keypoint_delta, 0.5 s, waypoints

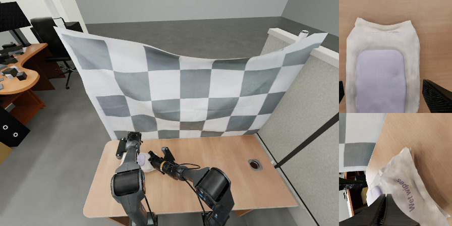R -135 777 382, -66 54 53, 41 84 -34, 0. L -235 766 392, -21 98 2, -1 -2 100, 99. Camera 857, -2 71 71, 100 3 0

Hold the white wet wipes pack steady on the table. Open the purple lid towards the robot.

R497513502498496501498496501 L501519502497504490497493490
